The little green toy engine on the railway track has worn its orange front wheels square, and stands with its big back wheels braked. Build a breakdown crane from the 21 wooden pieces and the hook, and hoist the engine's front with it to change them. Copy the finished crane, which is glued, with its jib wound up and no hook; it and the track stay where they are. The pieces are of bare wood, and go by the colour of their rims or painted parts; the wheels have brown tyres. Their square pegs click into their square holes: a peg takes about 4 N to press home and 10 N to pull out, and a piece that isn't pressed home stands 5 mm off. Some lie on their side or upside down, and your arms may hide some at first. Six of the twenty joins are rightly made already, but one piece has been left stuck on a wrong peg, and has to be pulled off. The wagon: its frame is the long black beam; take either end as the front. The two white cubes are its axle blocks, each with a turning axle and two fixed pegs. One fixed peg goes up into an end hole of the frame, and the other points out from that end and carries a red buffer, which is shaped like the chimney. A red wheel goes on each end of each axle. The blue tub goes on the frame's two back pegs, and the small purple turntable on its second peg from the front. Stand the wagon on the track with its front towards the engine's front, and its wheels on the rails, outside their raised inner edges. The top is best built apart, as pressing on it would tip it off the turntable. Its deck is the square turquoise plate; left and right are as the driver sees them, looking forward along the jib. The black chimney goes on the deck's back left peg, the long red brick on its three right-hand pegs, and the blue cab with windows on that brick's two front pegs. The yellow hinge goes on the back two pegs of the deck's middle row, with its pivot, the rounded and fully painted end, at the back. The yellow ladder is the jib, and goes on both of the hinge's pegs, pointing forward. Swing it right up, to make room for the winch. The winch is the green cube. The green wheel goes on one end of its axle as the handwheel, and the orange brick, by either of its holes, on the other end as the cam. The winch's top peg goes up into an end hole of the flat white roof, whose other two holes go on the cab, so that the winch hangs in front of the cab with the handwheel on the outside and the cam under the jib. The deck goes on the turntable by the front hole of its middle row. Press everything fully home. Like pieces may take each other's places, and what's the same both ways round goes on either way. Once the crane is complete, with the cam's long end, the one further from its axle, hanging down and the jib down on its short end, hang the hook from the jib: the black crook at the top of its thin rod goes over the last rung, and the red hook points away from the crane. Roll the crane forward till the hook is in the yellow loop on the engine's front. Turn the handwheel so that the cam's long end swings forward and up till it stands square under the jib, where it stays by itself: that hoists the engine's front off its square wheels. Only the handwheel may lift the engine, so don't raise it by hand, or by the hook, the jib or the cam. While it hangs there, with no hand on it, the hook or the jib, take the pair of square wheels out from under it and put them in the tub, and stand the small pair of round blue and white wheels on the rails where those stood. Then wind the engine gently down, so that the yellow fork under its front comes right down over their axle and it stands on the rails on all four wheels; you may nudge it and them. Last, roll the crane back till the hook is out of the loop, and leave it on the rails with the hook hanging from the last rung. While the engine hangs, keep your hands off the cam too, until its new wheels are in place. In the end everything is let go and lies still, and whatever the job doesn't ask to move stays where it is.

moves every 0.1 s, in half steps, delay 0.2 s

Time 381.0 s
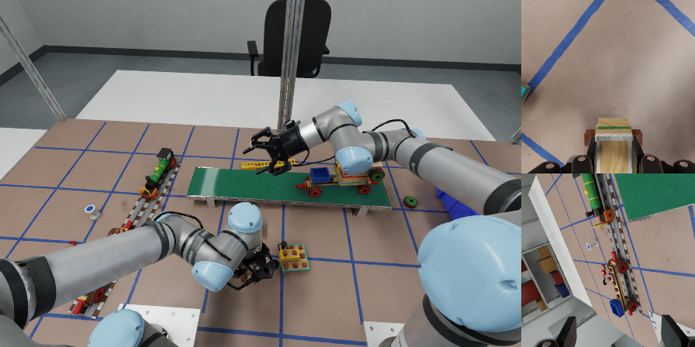C548 R493649389415552490551577461072 L492711331500600500419500441031

R639526528438518500500
R632516518440518501500
R623506511444518503500
R613500506448518505500
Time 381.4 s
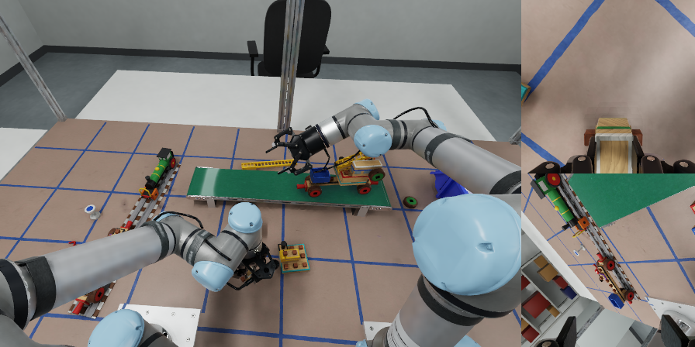C548 R509654394415550483549562439072 L492711331500600500419500441031

R600494501452516506500
R584490498461514508500
R568490498468510507500
R550490499476508506500
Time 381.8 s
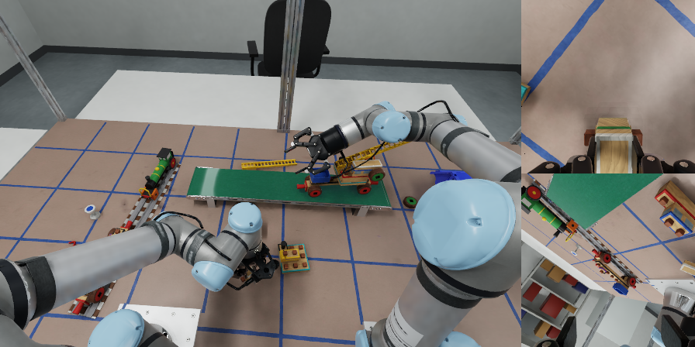C548 R523655395413544478543548423072 L492711331500600500419500441031

R532494501484506503500
R520496502490504503500
R512498501
R506500501
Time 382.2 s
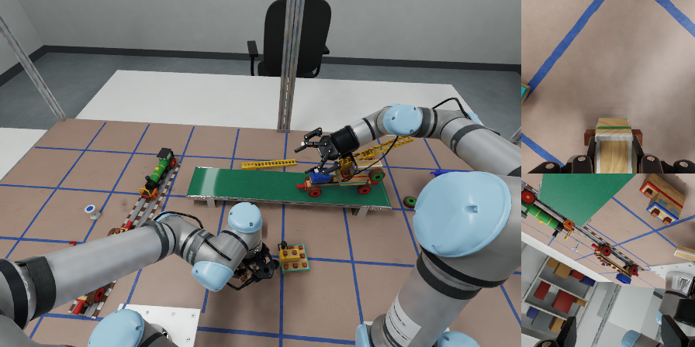C548 R529654394411540477539540417072 L492711331500600500419500441031

R504500502
R504500502
R502500502
hold
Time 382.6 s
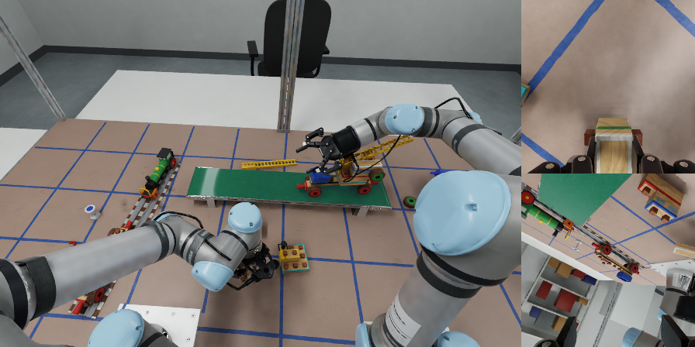C548 R530653394411539477539539416072 L492711331500600500419500441031

L502498504502500498490
L513496515503500492490
L531490535507500483490
L551484558512500473490
L570474582517500462490
L586460609524502454490
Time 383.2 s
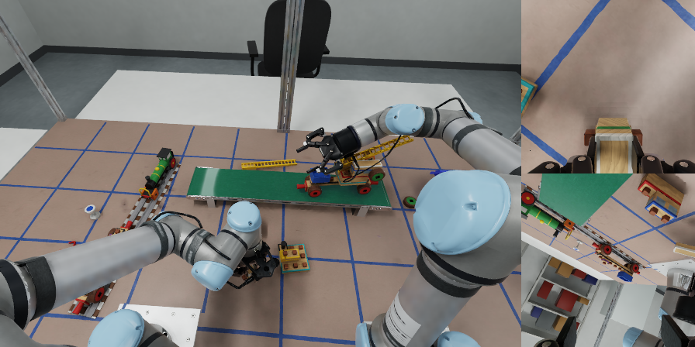C548 R530653395411539477538539416072 L493711333503600501419503441031

L598442632531504445490
L604424649539508440490
L603404661546510436490
L596386668552514435490
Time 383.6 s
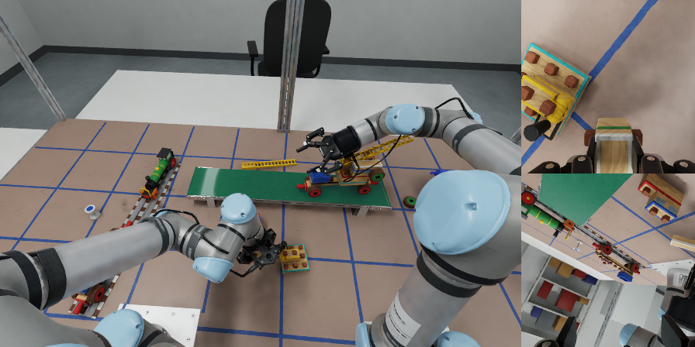C548 R530653395411539477538539416072 L503707344521597510421523443031

L585368667558516434490
L571354662565520438490
L556346650569522442490
L540342633572524447490
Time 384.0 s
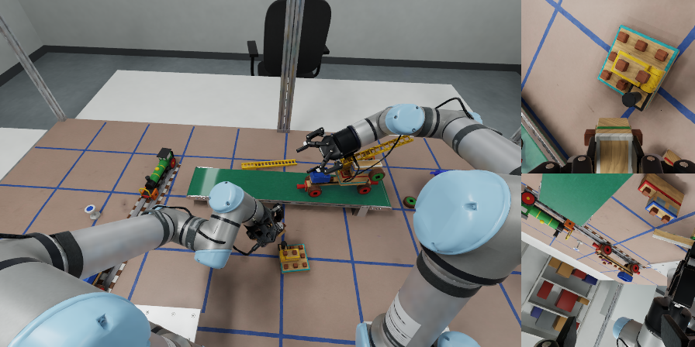C548 R530653395411539477538539416072 L515694364547584527429554455031

L526344614574524453490
L514350593573524461490
L505362574569524468490
L497380555564522474490
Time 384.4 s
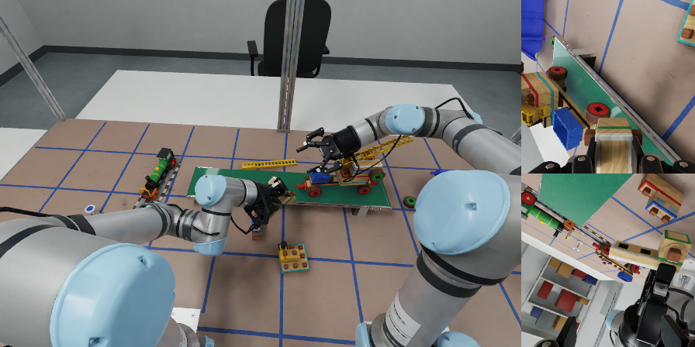C548 R530653395411539477538539416072 L520676381567561543442579480031

L493398539555520481490
L492420525545516486490
L493444515533512491490
L495464509522506494490
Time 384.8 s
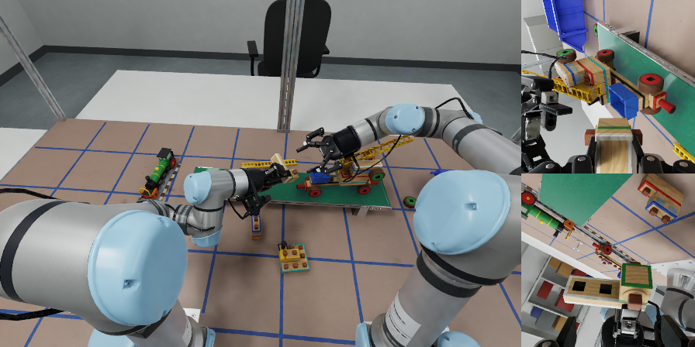C548 R530653395411539477538539416072 L521661388577539550451587507031

L496480504514504497490
L498490502506502497490
L500496502
hold
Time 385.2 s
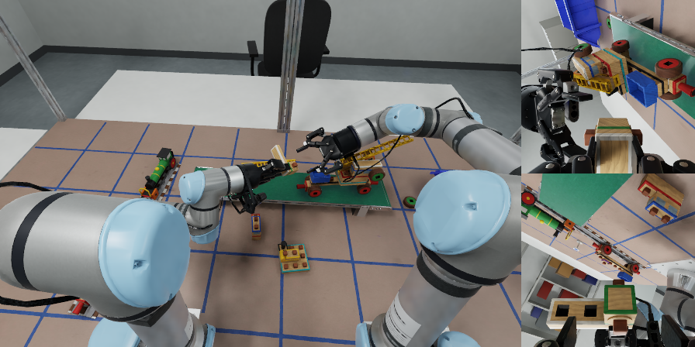C548 R530653395411539477538539416072 L520655390580531551454587519031

hold
hold
hold
hold
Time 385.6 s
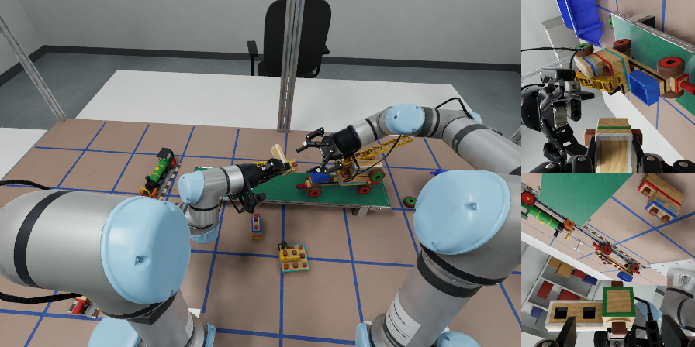C548 R530653395411539477538539416072 L520655390581530551455587520031

hold
R494504499500500500475
R488506495500500500475
R483510493500500500475
R481510494
R481510494500500500482
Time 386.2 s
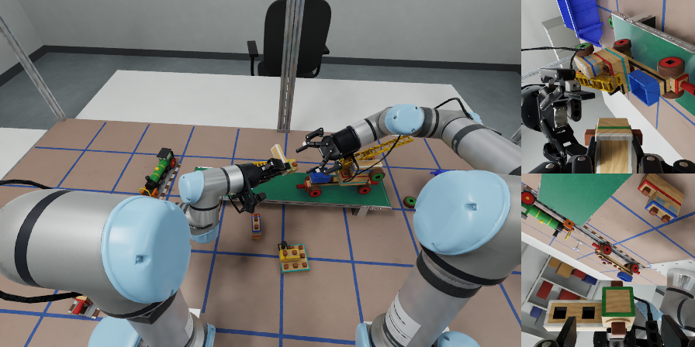C548 R530654394411539477538538416069 L520655390581531551455587519031

R482508496
R482508496
R484508495
R484506495
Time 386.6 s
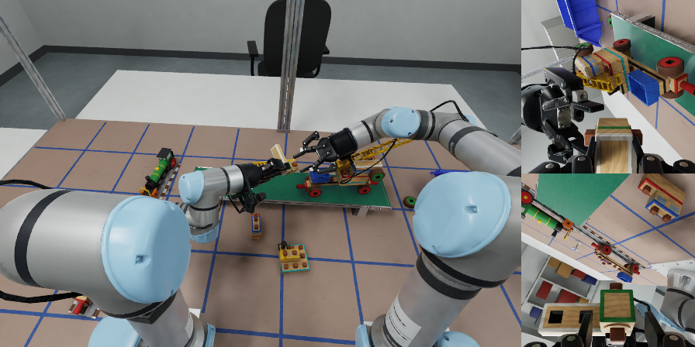C548 R528655394411539477538538416047 L520655390580531551455587519031

R486506495
R486506497
R488506497
R490504497
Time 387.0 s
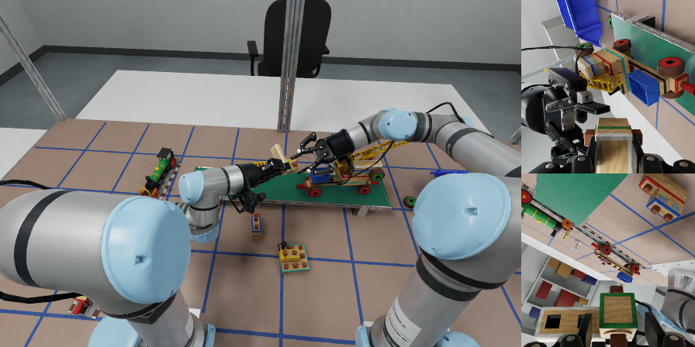C548 R526656393411539477539538416048 L520655390580531551455587519031

R490504497
R492504499
R492504499
R492504499
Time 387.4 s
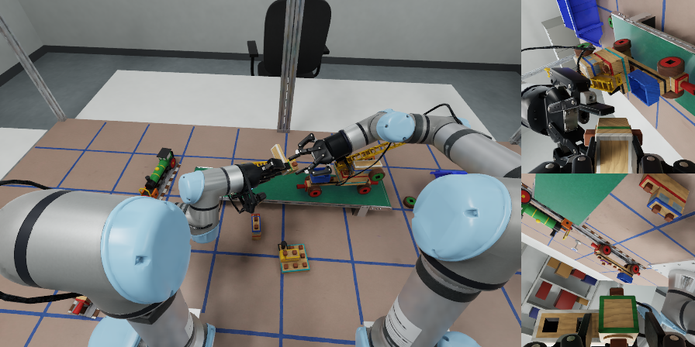C548 R524656393411539477539538416048 L520655390580531551455587520031

R492504499
R492504499
R494504499
R494504499
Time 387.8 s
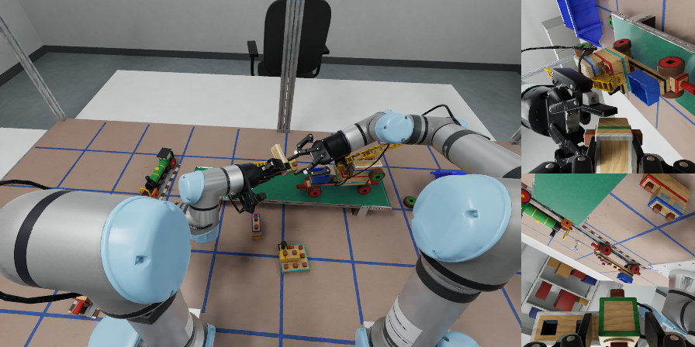C548 R523657393411539477539538416048 L520655390581531551455587520031

R494504499
R492504499
R492504499
R494502499
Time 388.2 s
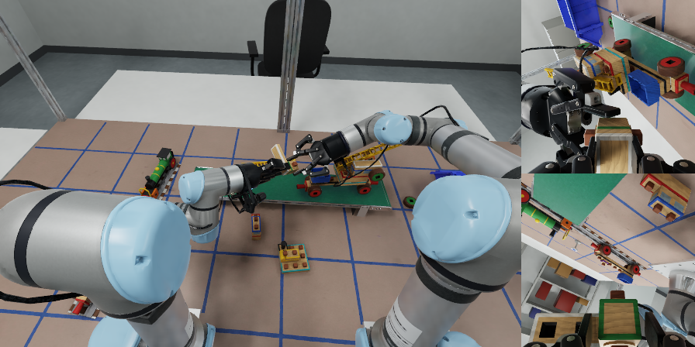C548 R523657392411539477539538416048 L520655390581531551455587520031

R496502498500500500460
R498502498500500500460
R498500500500500500460
hold
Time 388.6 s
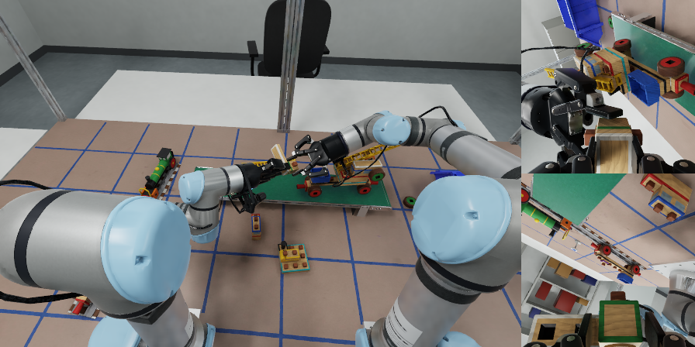C548 R522657392411539477539538416048 L520655390581531551455587520031

R500500500500500500460
R500500500500500500469
R500500500500500500469
R500500500500500500469
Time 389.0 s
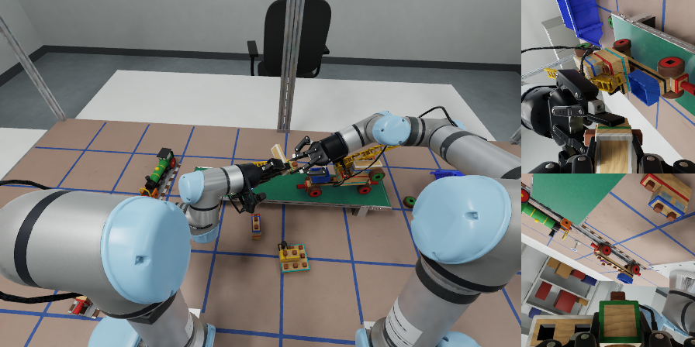C548 R522657392411539477539538416032 L520655390581531551455587520031

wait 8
L500500500500500500516
L500500500500500500516
L500500500500500500516
L500500500500500500516
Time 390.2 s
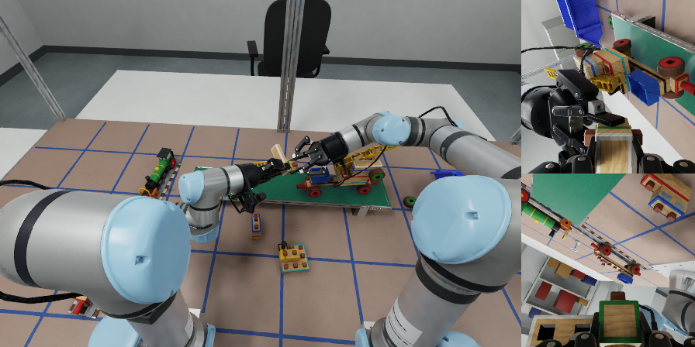C548 R522657392411539477539538416032 L520655390581531551455587520031

L498500500500500500516
L496498498
L489496493
L483494489
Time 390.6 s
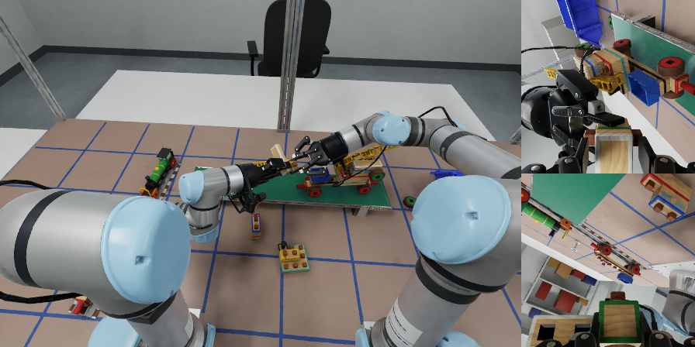C548 R522657392411539477539538416032 L520655390581531551455587519047

L481490488
L479490488
L479490488
L481492488
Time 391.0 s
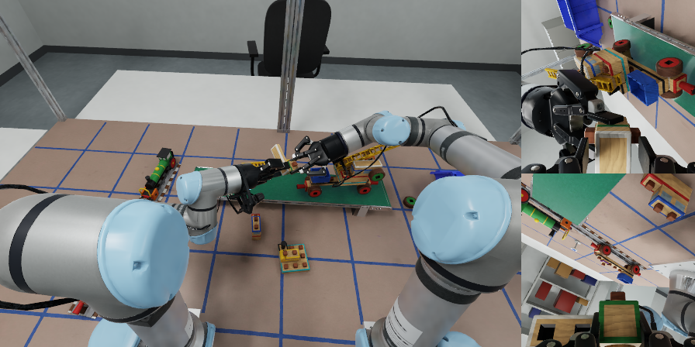C548 R522657392411539477539538416032 L518655389581531551455587519047

L481492488
L483492489
L485494489
L485494491
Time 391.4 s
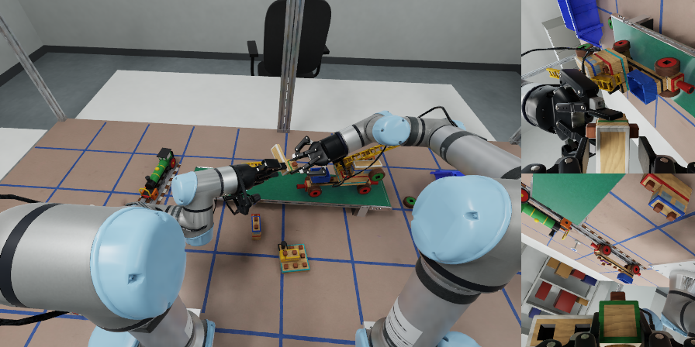C548 R522657392411539477539538416032 L516654387581531551455587519047

L489494493
L489494493500500500525
L489496493500500500525
L491496495500500500525
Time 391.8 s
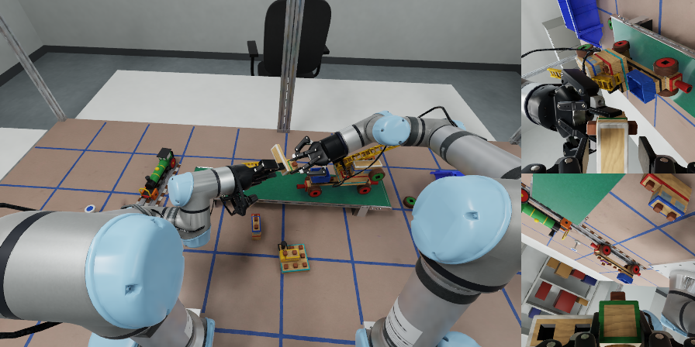C548 R522657392411539477539538416032 L514653386581531551455587519047

L491496495500500500525
L491496495500500500515
L491496495
L491496495
